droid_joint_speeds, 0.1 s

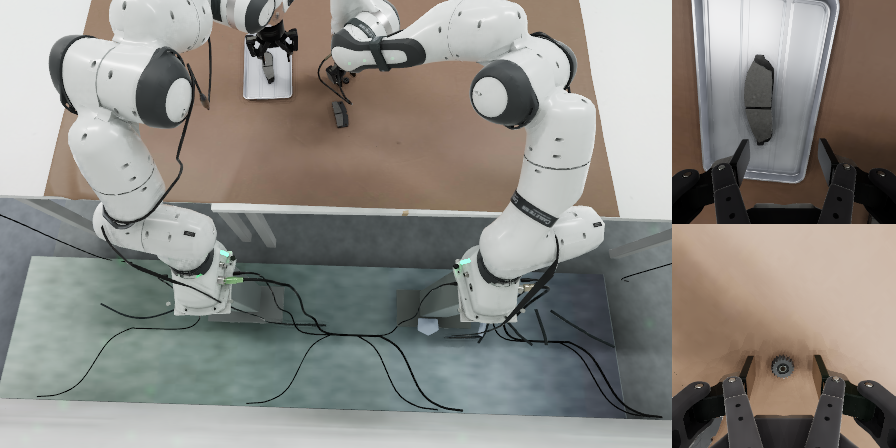R joints 13 38 27 -92 -21 124 6, 550 7 12, 1 0 -100, 69 -73 1, 54. L joints -14 15 -9 -114 3 129 -32, 567 213 67, 0 0 -100, 19 -98 0, 68. Camera -230 24 1069, 29 0 -96, 3 -100 1

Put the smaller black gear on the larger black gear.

[0.01, 0.00, -0.01, -0.01, -0.02, 0.05, 0.03, 0.84, 0.00, 0.00, 0.00, 0.00, 0.00, 0.00, 0.00, 0.22]
